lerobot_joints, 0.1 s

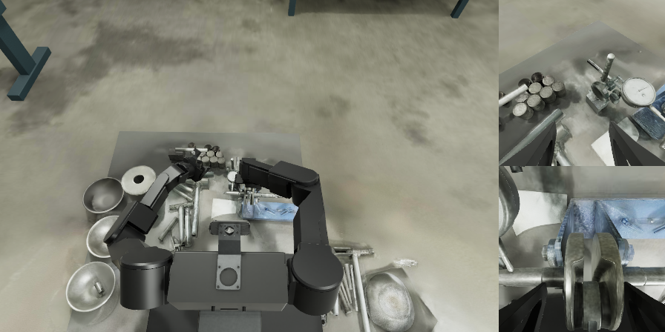R joints -66 6 98 -57 -104 -53 64, 484 -38 221, -17 0 -99, -5 -100 1, 73. L joints 35 -30 -39 71 41 -20 -31, 571 162 286, 62 -53 -57, -65 -76 0, 50. Camera -165 -41 1421, 55 0 -84, 1 -100 1
{"right_j1.pos": -65.8, "right_j2.pos": 5.9, "right_j3.pos": 97.7, "right_j4.pos": -56.9, "right_j5.pos": -104.3, "right_j6.pos": -52.9, "right_j7.pos": 63.9, "right_grip.pos": 73, "left_j1.pos": 34.6, "left_j2.pos": -29.7, "left_j3.pos": -38.8, "left_j4.pos": 70.6, "left_j5.pos": 41.0, "left_j6.pos": -20.1, "left_j7.pos": -31.4, "left_grip.pos": 50}

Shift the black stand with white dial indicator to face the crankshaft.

{"right_j1.pos": -66.0, "right_j2.pos": 5.9, "right_j3.pos": 97.8, "right_j4.pos": -56.8, "right_j5.pos": -104.4, "right_j6.pos": -53.2, "right_j7.pos": 64.3, "right_grip.pos": 75, "left_j1.pos": 34.6, "left_j2.pos": -29.7, "left_j3.pos": -38.8, "left_j4.pos": 70.6, "left_j5.pos": 41.0, "left_j6.pos": -20.1, "left_j7.pos": -31.4, "left_grip.pos": 50}
